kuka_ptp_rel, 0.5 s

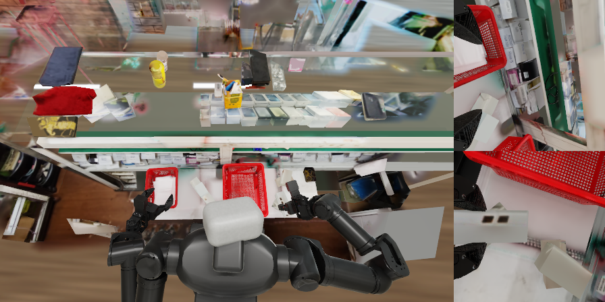R joints 32 -76 -13 -135 -103 59 -39, 259 -305 98, 23 9 -97, 36 -93 0, 43. L joints 56 6 49 -161 28 48 -32, 271 334 230, 80 -22 -56, -26 -97 1, 92. Camera 51 7 1280, 40 2 -92, 6 -100 0

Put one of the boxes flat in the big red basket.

R: PTP_REL {A1 -34.60, A2 -2.48, A3 30.89, A4 -1.58, A5 -20.53, A6 -6.06, A7 -23.29}
R: GRIP(0.0)
